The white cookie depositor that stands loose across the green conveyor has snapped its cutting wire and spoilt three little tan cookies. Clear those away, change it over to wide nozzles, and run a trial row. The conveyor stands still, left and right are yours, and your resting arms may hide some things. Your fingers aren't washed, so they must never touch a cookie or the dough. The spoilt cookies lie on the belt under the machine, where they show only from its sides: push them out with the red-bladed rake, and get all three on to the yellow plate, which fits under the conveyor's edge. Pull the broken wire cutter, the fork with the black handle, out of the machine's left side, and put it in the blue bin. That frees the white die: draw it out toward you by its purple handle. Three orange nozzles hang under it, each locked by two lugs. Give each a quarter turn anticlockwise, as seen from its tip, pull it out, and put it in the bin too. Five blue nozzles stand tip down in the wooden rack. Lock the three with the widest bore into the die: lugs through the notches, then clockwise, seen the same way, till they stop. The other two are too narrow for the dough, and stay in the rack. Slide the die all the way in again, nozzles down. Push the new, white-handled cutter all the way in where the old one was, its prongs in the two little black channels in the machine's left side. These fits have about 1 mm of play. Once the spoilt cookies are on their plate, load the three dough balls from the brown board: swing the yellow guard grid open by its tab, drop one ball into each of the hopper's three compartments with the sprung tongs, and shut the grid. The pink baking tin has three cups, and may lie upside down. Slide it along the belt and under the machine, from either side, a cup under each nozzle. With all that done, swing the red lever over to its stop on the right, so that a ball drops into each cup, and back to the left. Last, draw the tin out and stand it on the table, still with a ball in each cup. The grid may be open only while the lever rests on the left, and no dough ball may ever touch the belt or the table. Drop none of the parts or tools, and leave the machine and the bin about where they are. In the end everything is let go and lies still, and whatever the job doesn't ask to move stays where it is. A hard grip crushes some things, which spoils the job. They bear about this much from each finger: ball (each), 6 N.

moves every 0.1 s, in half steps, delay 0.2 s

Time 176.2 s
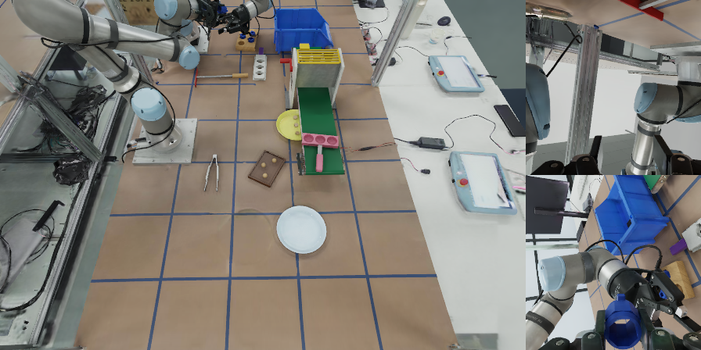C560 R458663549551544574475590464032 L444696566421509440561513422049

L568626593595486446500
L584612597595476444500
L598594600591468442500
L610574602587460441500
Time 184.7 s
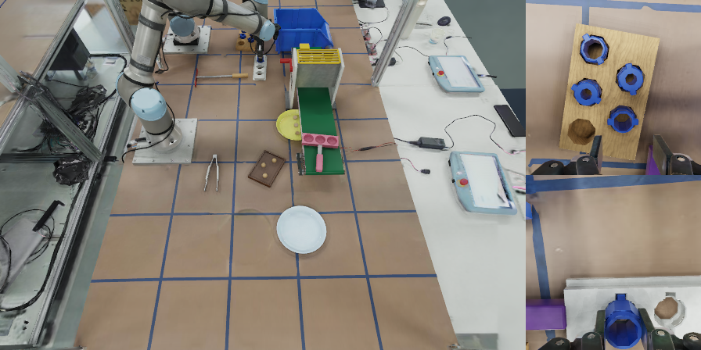C560 R498740570500600500495500400032 L485722610499600500600501505049

R500506500
R500508500
R500506500
R500504500
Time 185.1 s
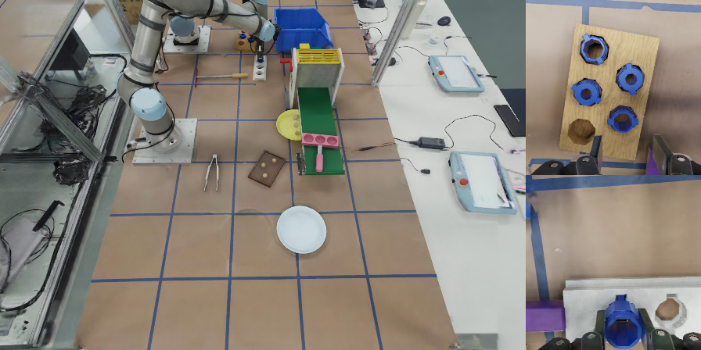C560 R498741570500600500495500400032 L485722610499600500600501505049

hold
R500502500502538500490
R500502500502576500490
R500502500502612502490
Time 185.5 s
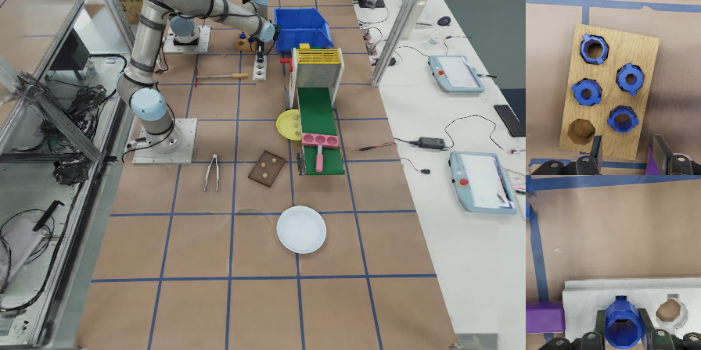C560 R498742570500600500494501400032 L485722610499600500600501505049

R500502498500636502490
R500502498500650502490
R498502498500656502490
R498502498500658502490
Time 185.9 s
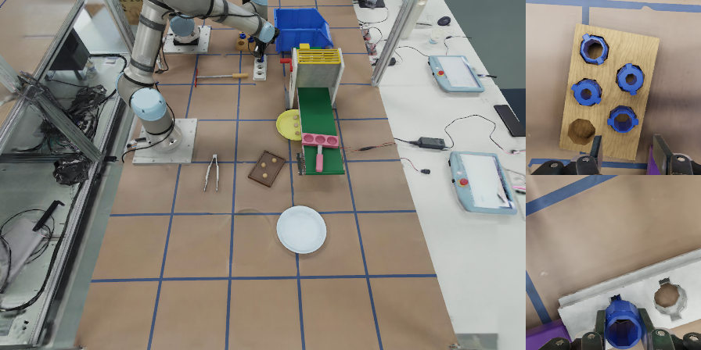C560 R498742570501600501456501410032 L485722610499600500600501505049

R500502498500658502490
R500502498500658502490
R498502500500658502490
R498502500500620502490
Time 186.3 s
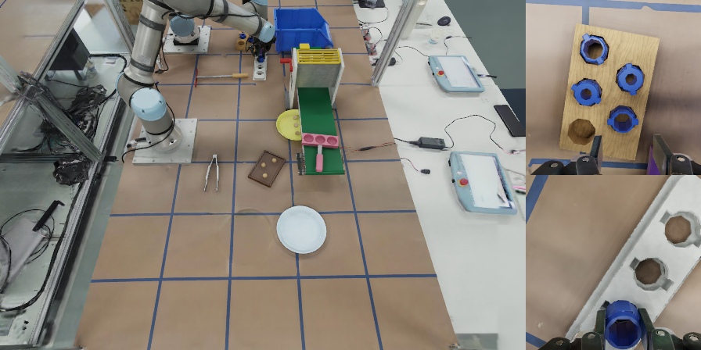C560 R498742570501600501410501456032 L485722610499600500600501505049

R498502500500582502490
R498502500500546502490
R498502500500524502490
R500502498500512500490
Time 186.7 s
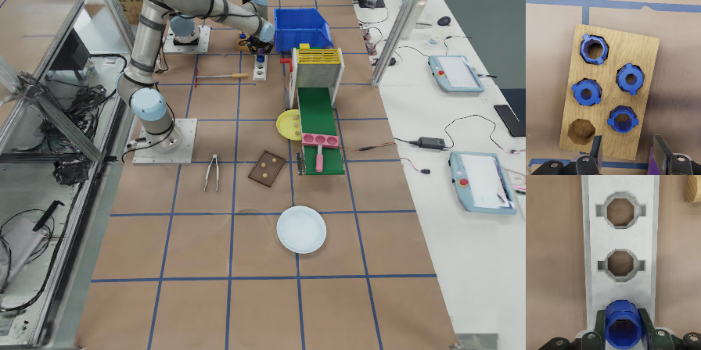C560 R498742570501600501400501508032 L485722610499600500600501505049

R500500498
hold
hold
hold
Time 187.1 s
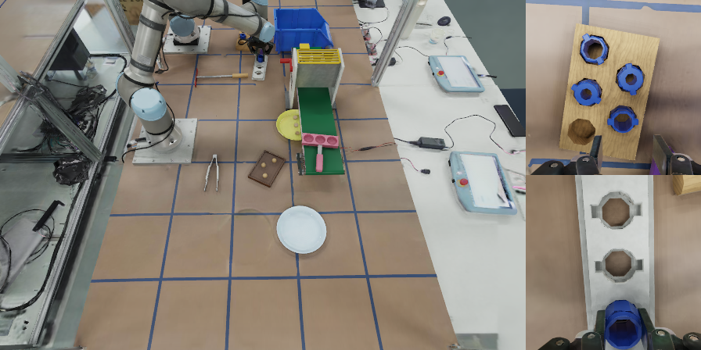C560 R498742571501600501401500515032 L485722610499600500600501505049

R498500498500500500518
R498500498500500500518
R498500498500500502518
R498500498500500502518
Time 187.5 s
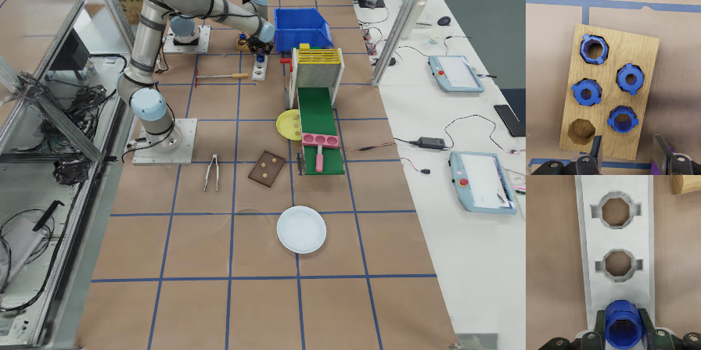C560 R498742571501600501401501516032 L485722610499600500600501505049

R500500498500500502515
hold
hold
R502490500502498498500
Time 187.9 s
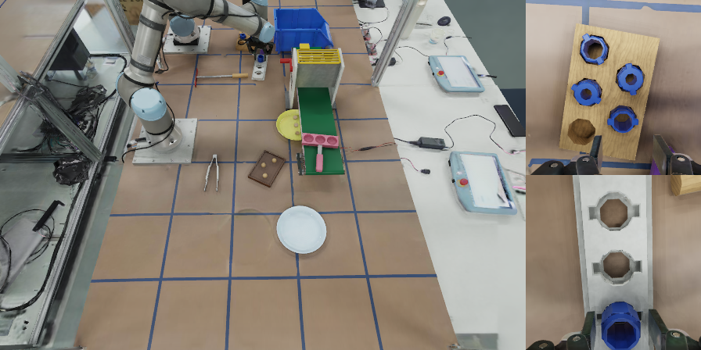C560 R498742570500600501401500516050 L485722610499600500600501505049

R500468498506494496500
R498434494514486490500
R492390486524478484500
R486348478534468475500
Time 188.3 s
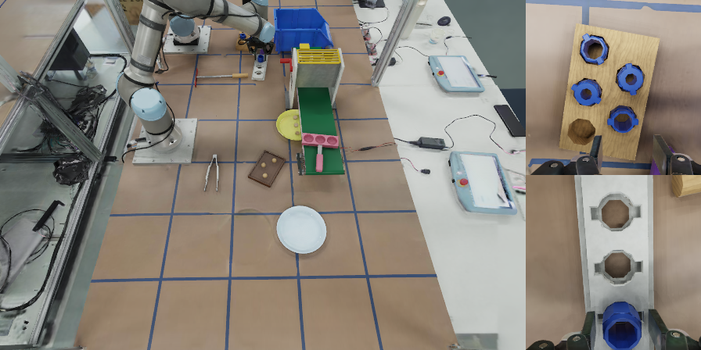C560 R498741570500600502401500515050 L485722610499600500600501505049

R473312468539458465500
R459284457545450455500
R441264443547442445500
R421254431549438437500
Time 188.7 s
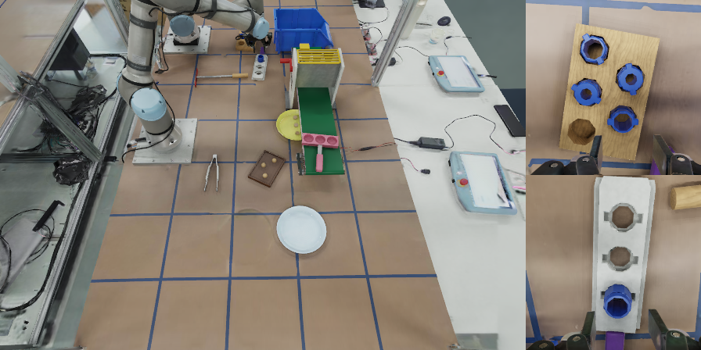C560 R497725568508599515400508503050 L485722610499600500600501505049

R433310443537452449500
R417314435535450441500
R401322428533448433500
R379318418533444423500
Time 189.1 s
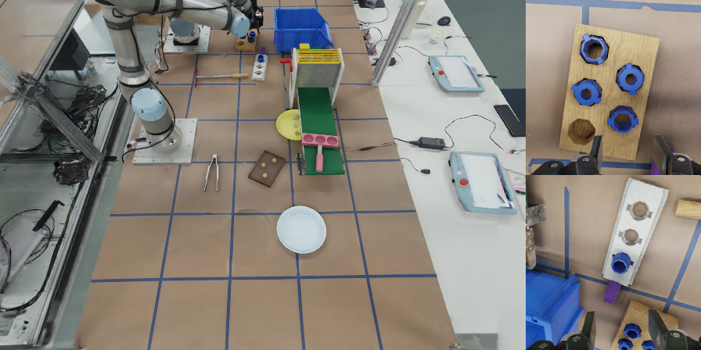C560 R489697561523590537406531484050 L485722610499600500600501505049

R360324410531442413500
R350340409526444410500
R348364413520450410500
R355390418517456414500
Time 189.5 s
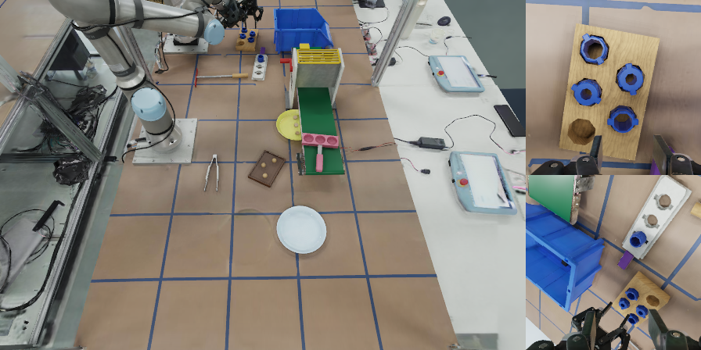C560 R476675552537574556425560471050 L485722610499600500600501505049

R369418430513464424500
R389440444509472436500
R417462459505480452500
R446478475503488468500
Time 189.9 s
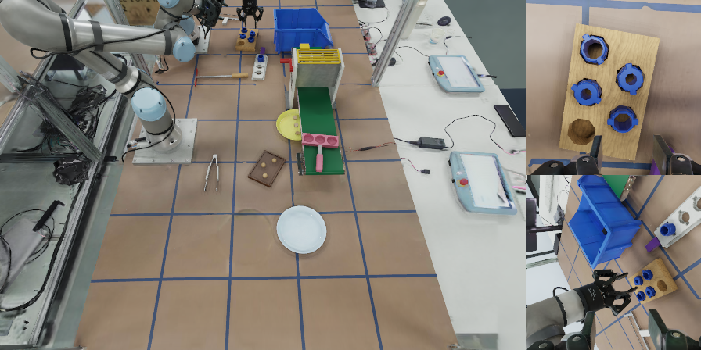C560 R459661542548554569457583465050 L485722610499600500600501505049

R468488485502492482500
R484494492502496490500
R492496496
R496498498
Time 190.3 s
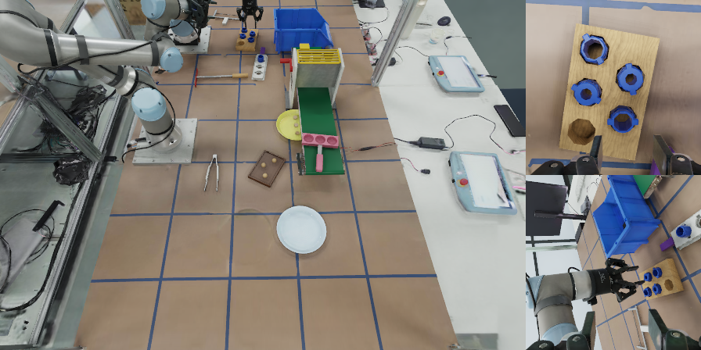C560 R451657538551545573473589464050 L485722610499600500600501505049

hold
hold
hold
hold
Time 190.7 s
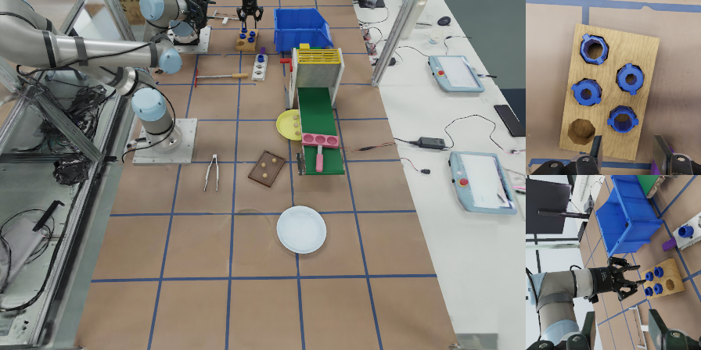C560 R450657538551544574475590464050 L485722610499600500600501505049

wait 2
L502524500
L504572502
L498620502
L494630500500498500500
L492604500
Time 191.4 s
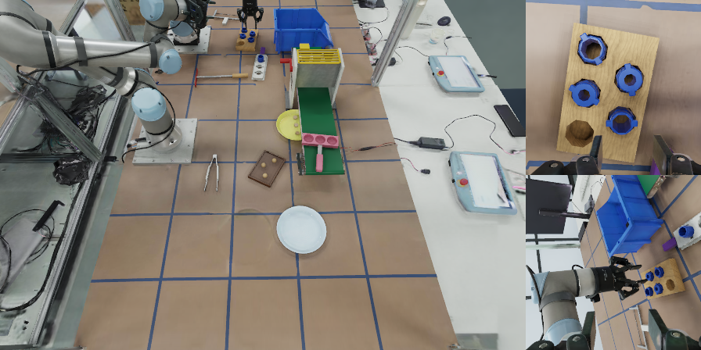C560 R450657538552543574475590464050 L485725610500600500600500505049

L492570500
L494540500
L496520500
L498510500
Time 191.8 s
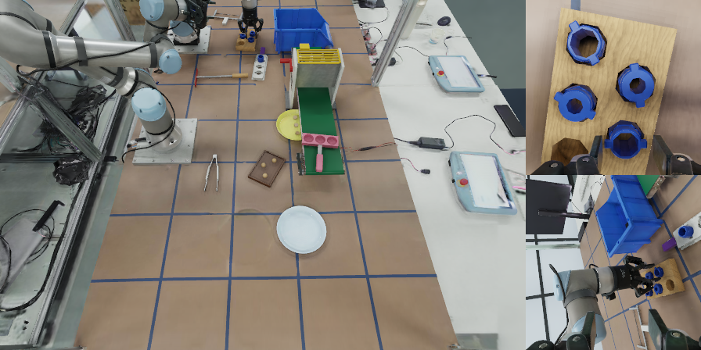C560 R450657538552543574475590464050 L485738610500600500600500505049

L498506500
hold
hold
hold
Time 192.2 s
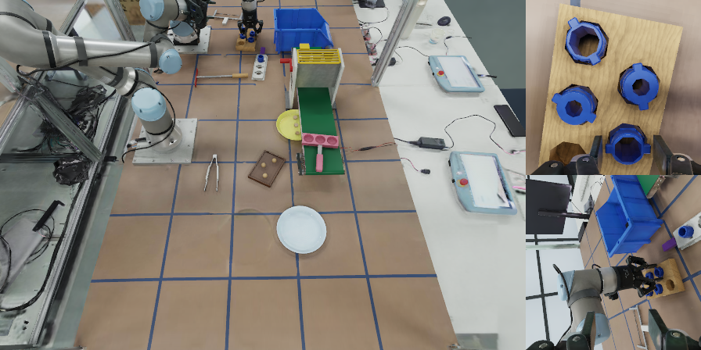C560 R450657538552543574475590464050 L485740610500600500600500505049

hold
hold
L500498500500500500460
L500498500500500500460
L500498500500500500460
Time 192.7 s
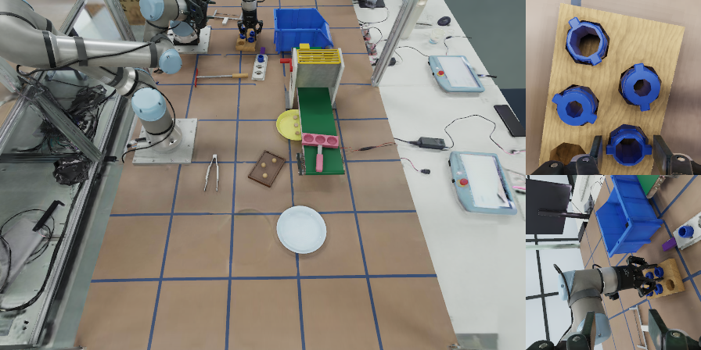C560 R450657538552543574475590464050 L485740610500600500600500506049

hold
L502488500500500500460
L502478500500500500460
L502470500500500500460
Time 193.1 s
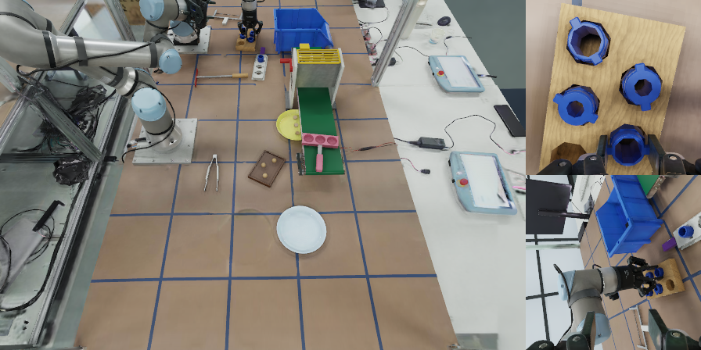C560 R450657538552543574475590464050 L484740610500600500600500506039

L502464500
L502460500
L502460500
L500468500
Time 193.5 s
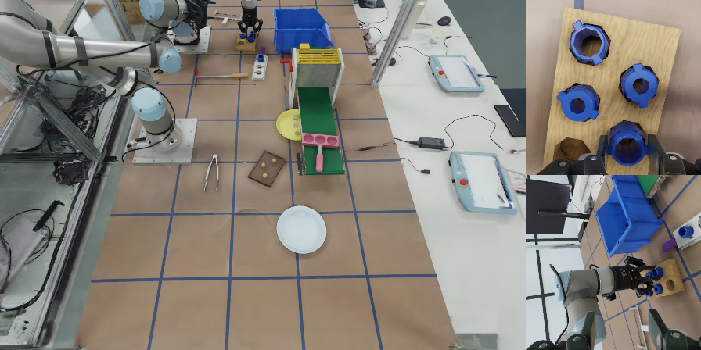C560 R450657538552543574475590464050 L484738610499600500600501506039

L500478500
L500488500
L502494500
hold
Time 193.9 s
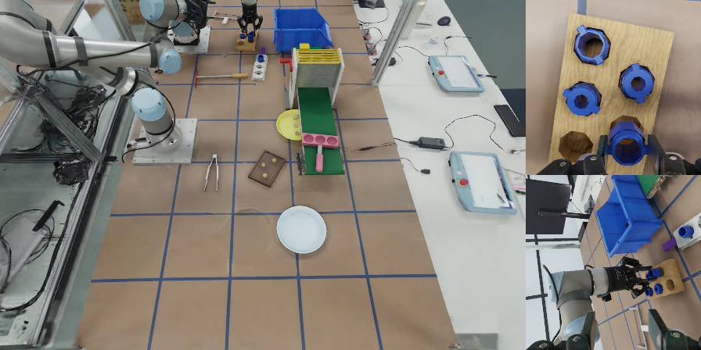C560 R450657538552543574475590464050 L484733610499600500600501506039

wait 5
L498500498498498502490
L494502492496496506490
L490502484492490516490
L482500474486482526490
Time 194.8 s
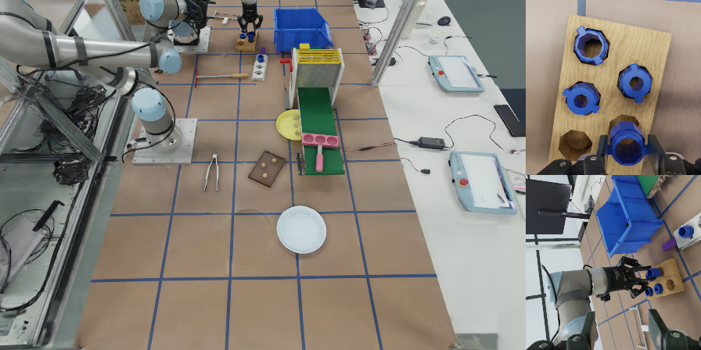C560 R450657538552543574475590464050 L485732610500600500600500506039

L475496464483474536490
L467488455479466546490
L461478447477460554490
L455464441477456562490
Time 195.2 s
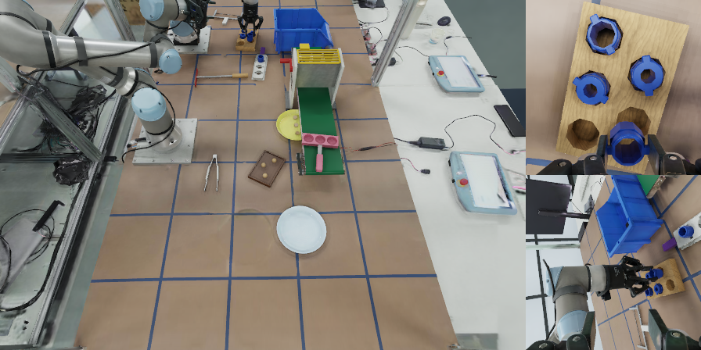C560 R450657538552543574475590464050 L483733608492600496599508511039

L453450437479452568490
L451436435481452572490
L453426435485452574490
L455418439489454572490
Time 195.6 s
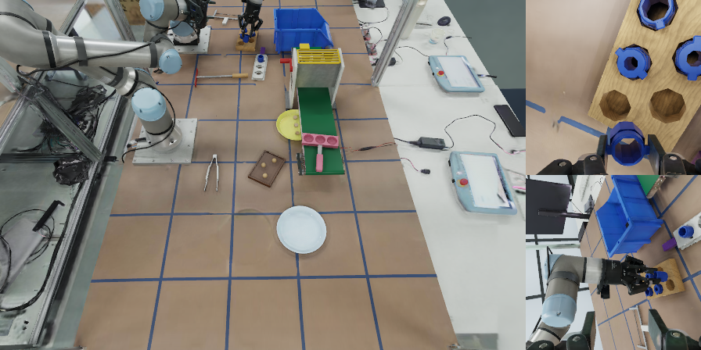C560 R450657538552543574475590464050 L479730602472594483591532525039

L461414445491458568490
L467416451495462562490
L475426460497470552490
L483444470499478538490
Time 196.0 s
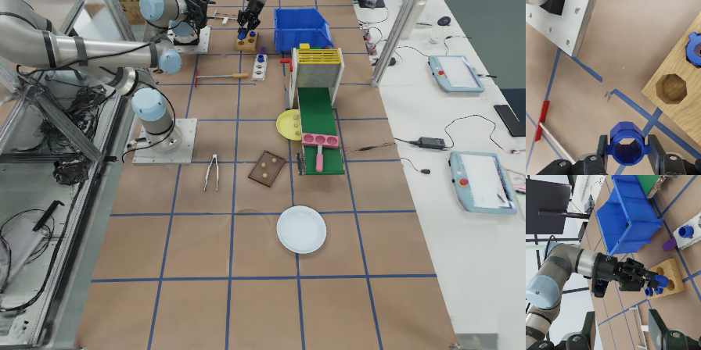C560 R450657538552543574475590464050 L473720593447579468568561540039

L490462480498486526490
L494478488500492514490
L496488494500496508490
L498496498
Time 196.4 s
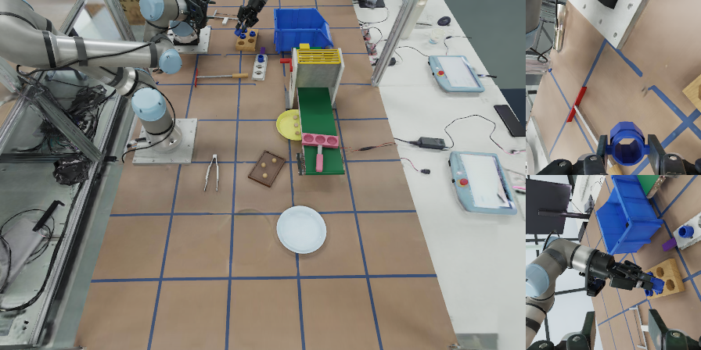C560 R450657538552543574475590464050 L470713590438569462553572545039

hold
hold
L494498496500498504490
L482492484498494512490
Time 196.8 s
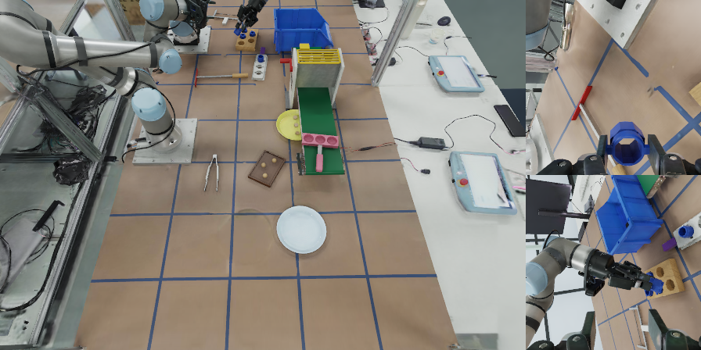C560 R450657538552543574475590464050 L470711589437567461549574546039

L465484467496488526490
L445470447497480544490
L427454429497474564490
L415432413501468582490
L410412402504462600490
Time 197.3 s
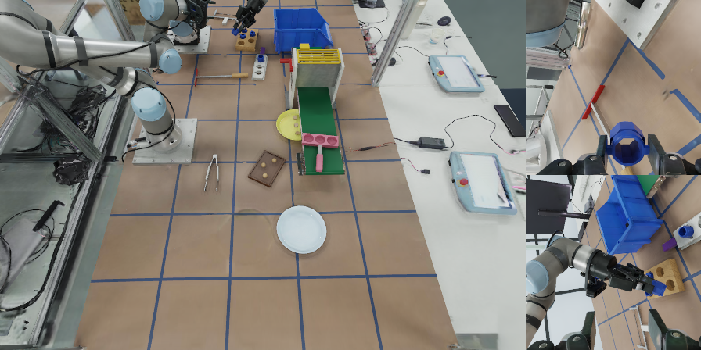C560 R450657538552543574475590464050 L467710587434562458542577547039

L414390395510460614490
L428372393514460626490
L446360395520464636490
L470354398524468640490
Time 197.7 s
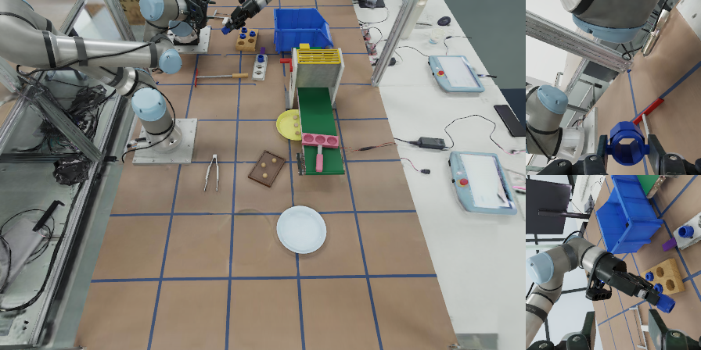C560 R450657538552543574475590464050 L455700574422531446499586551039

L492354406528474642490
L515362414532480639490
L533374423532486633490
L545392433530492622490
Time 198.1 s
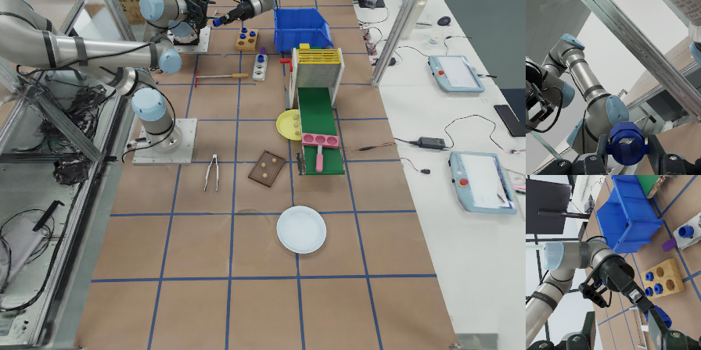C560 R450657538552543574475590464050 L450683562424491436446565554039

L551412443528496608490
L547434455522498588490
L537454467517500564490
L526472480511500542490
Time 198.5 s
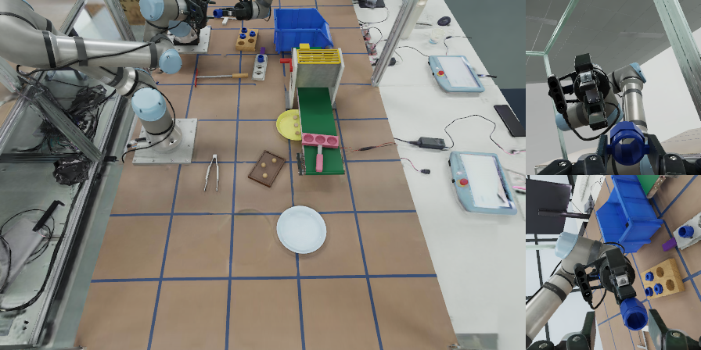C560 R450657538552543574475590464050 L455669553439463429421522557039

L516484488506500524490
L508492494502500512490
L504496496
L500500498
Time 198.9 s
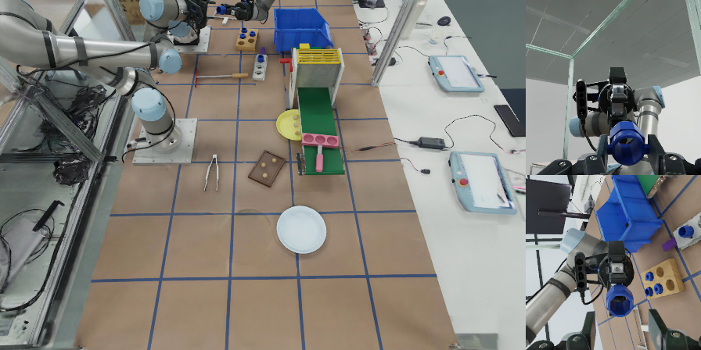C560 R450657538552543574475590464050 L458664550448455427418501557039

hold
hold
hold
hold
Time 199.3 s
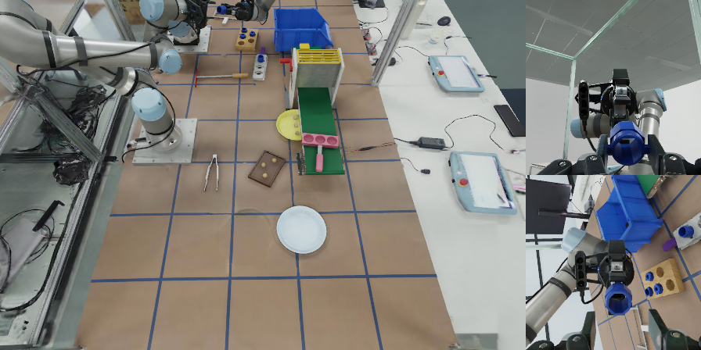C560 R450657538552543574475590464050 L459664550449454427418500557039

R510506512
R533520543498500502500
R551538575
R553546583
R543540569
R527528548
R514516526
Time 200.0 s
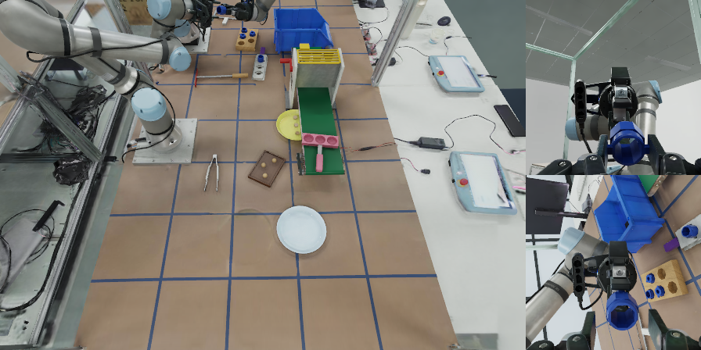C560 R455661544551545574474590464050 L459664550449454427418500557039

R506506514
R504502506
hold
hold
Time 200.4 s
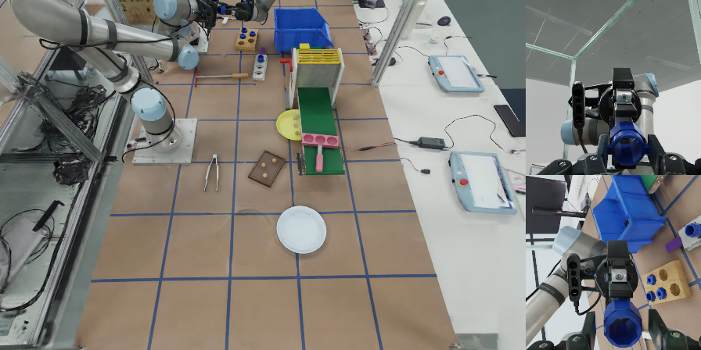C560 R458663549551545573474589463050 L459664550449454427418500557039

hold
R500498500500500500460
R498498500500500500460
R498498500500500500460
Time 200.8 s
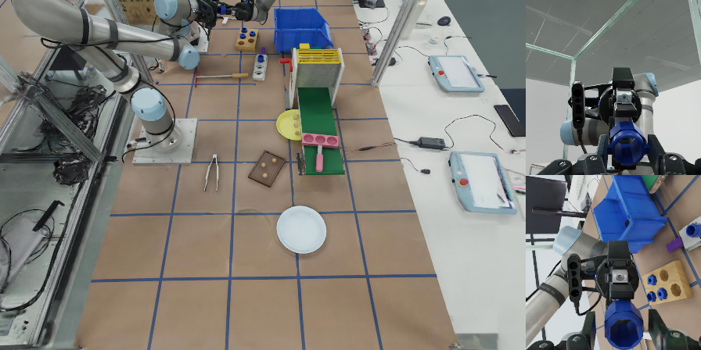C560 R458663549551545574474590464050 L459664550449454427418500557039

R498500498
R500500498500500500462
R500498498500500500468
R500500500500500500468
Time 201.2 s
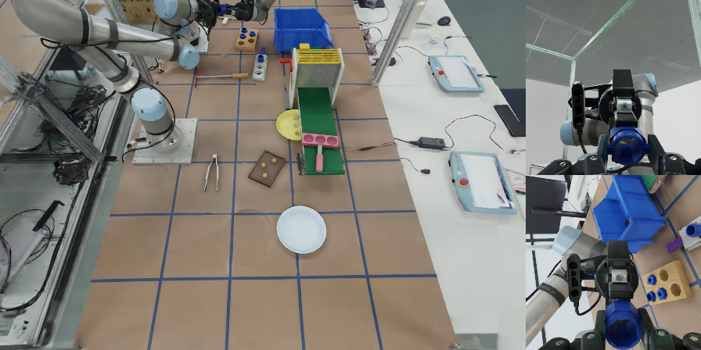C560 R458663549551545573474589463032 L459664550449454427418500558039

R500500500500500500468 L502500500502500500514
L502500500502500500510
L502500500502500500510
L502500500500500500510
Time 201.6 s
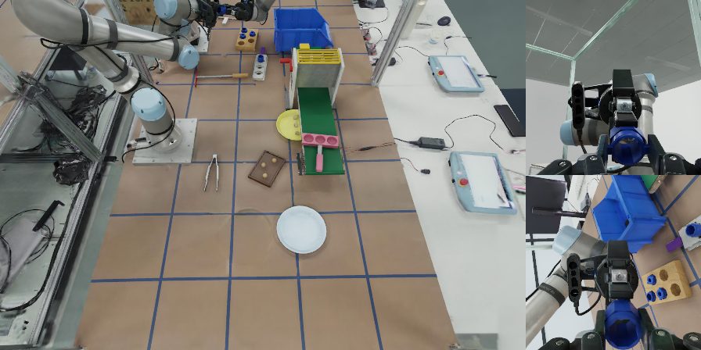C560 R458663549551545573474589463032 L459664550449454427418500558039

L504504504500500500510
L504504508
L506506510
L506508512
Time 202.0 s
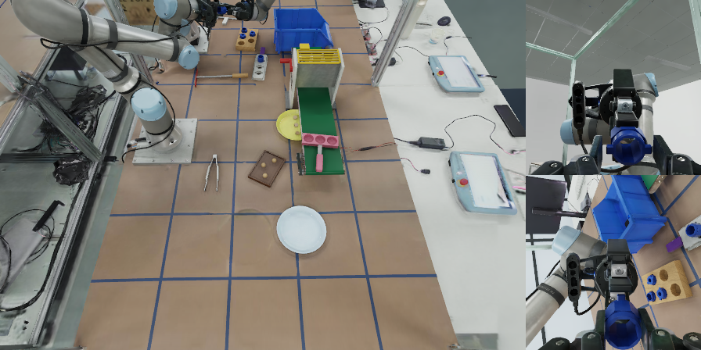C560 R458663549551545573474589463032 L459664550449455427418499558049

L508508512
L508508510
L506508510
L506506510
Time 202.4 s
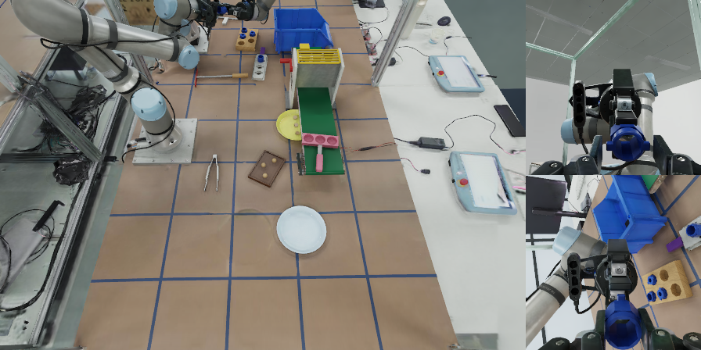C560 R458663549551545573474589464032 L460665551449455427418499558049

L506506508
L504506508
L504506506
L504506506
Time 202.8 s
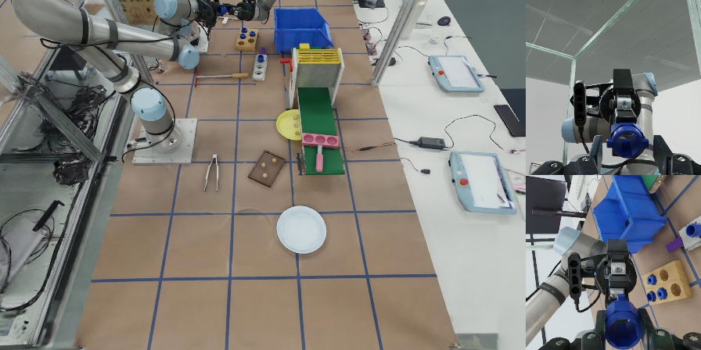C560 R458663549551545573474589463032 L460665552449455427418499558049

L504504506
L504504506
L504504508
L504506508
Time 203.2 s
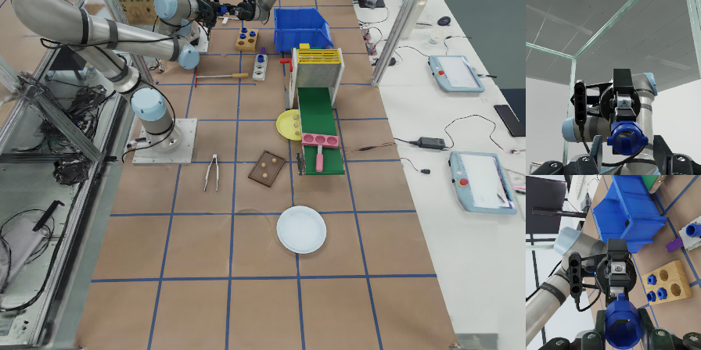C560 R458663549551545573474589463032 L461666553449455427418499558049

L504506508
L504506506
L504506506
L504504506
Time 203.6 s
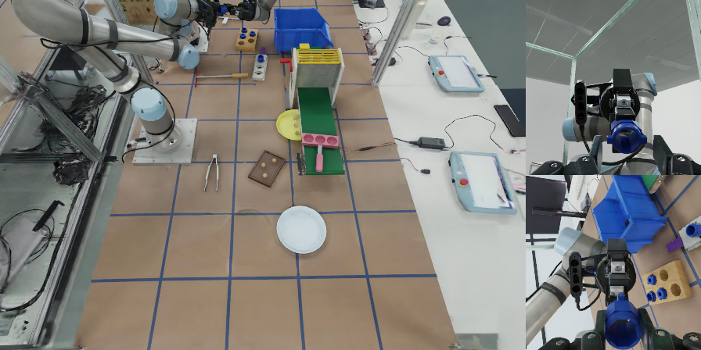C560 R458663549551545573474589463032 L461666554449455427418499558049

L502504504
hold
hold
hold
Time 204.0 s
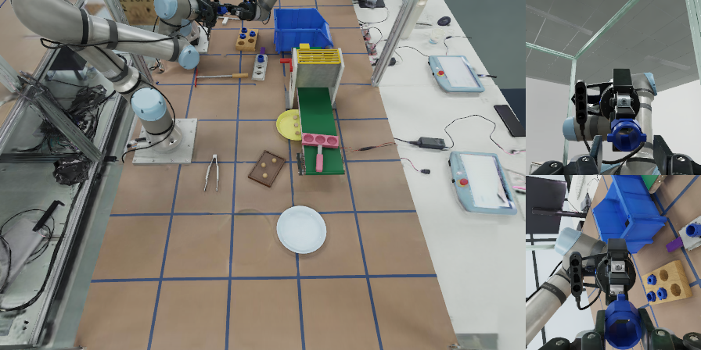C560 R458663549551545573474589463032 L462667554449455427418499558049

L498502502500500498500
L492506506500500494500
L482512510502502488500
L468522517502504480500
L456532525503506470500
L447546531507508462500
L441560539509510454500
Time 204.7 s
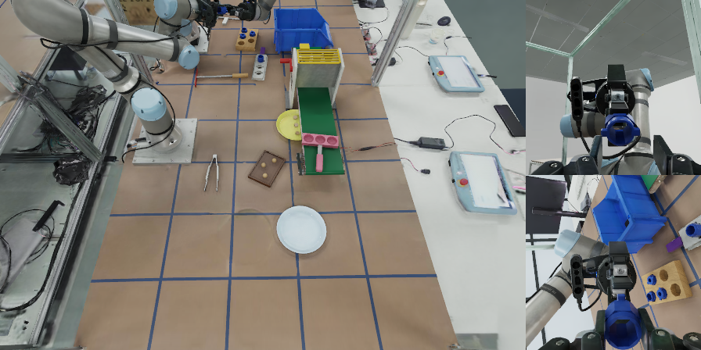C560 R458663549551545573474589463032 L460669555446457427419503558049

L437576545513512446500
L437590553519514440500
L439606559523514434500
L447620567529514429500
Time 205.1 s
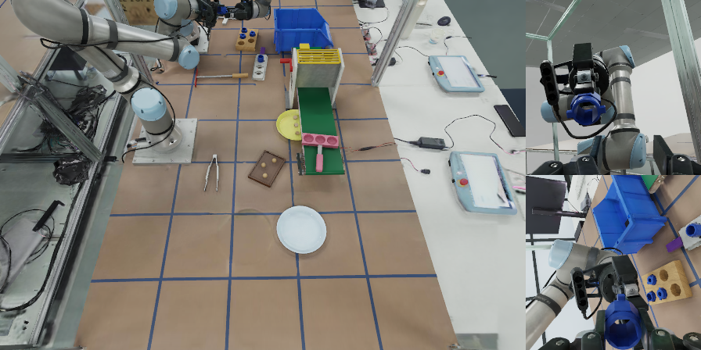C560 R458663549551545573474589463032 L453675560437470428423515562049

L459632575535514425500
L475642582541512423500
L492648592549510421500
L510648602555508419500
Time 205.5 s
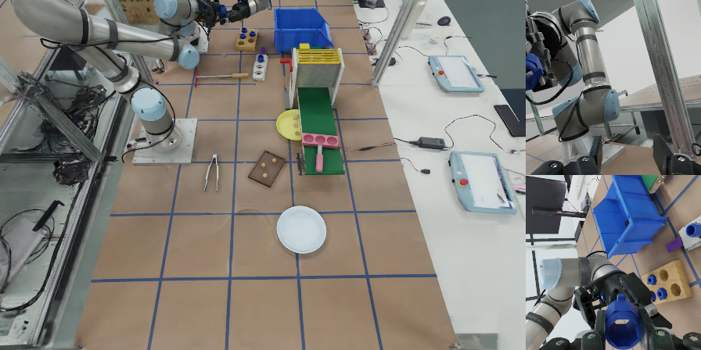C560 R458663549551545573474589463032 L446689568428498431433529569049

L530646612559506419500
L546636621565502421500
L562624631567500423500
L574608641569496425500
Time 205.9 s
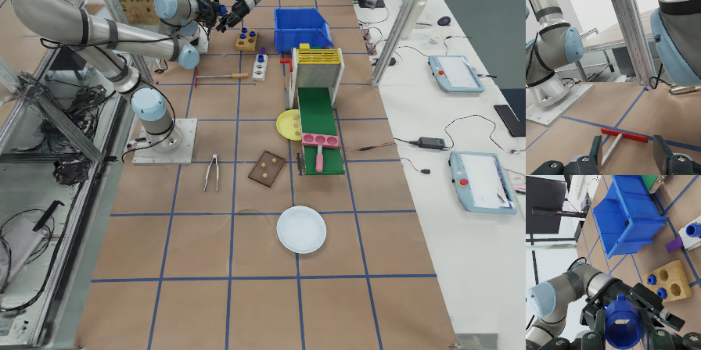C560 R458663549551545573474589463032 L446707579431536437447534578049

L583588647571492427500
L589568651571488431500
L589548651571484435500
L587528649567482439500
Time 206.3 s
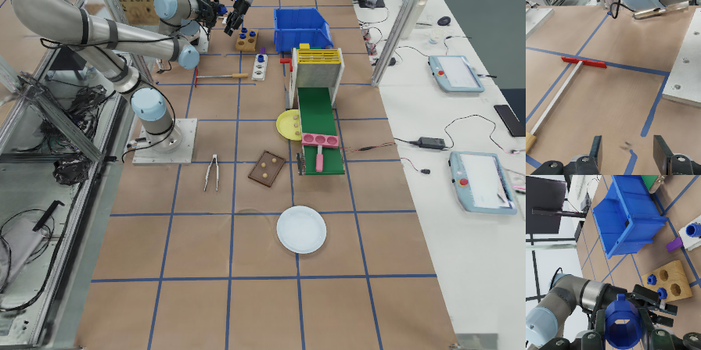C560 R458663549551545573474589463032 L455722596449572453456526586049

L580510645563480443500
L574496637559480447500
L564484625553480451500
L554478609547482457500
